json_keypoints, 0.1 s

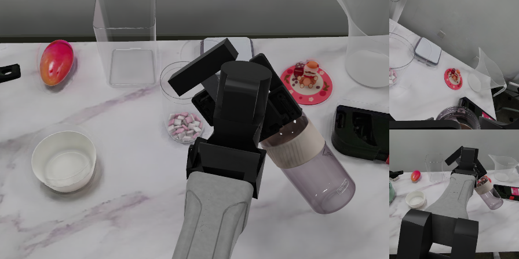R 330 -255 212, 75 -50 -44, -15 -77 62, 66. Camera -71 8 813, 55 -20 -81, -34 -94 0
{"arm": {"points": [240.0, -195.6, 264.4, 335.9, -222.6, 185.0, 323.3, -288.4, 238.4]}}

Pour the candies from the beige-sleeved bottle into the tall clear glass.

{"arm": {"points": [209.2, -202.6, 257.6, 315.9, -242.0, 213.4, 301.5, -278.9, 234.2]}}
